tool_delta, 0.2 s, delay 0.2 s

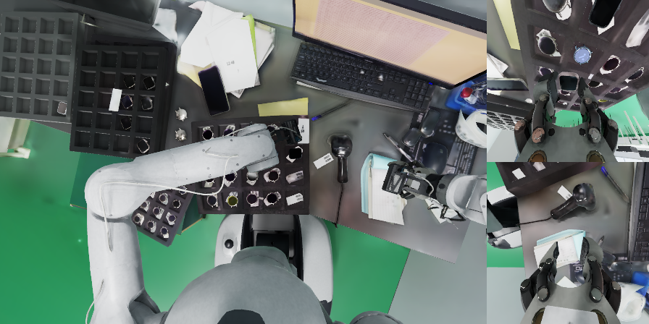R 281 845 -40, -55 82 17, 30 0 95, 42. L -81 906 40, -5 100 6, 32 7 -94, 34. Camera 991, -15 99 -1, 99 15 0

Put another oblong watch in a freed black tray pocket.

R500500500500500500501 L566617488499504532495
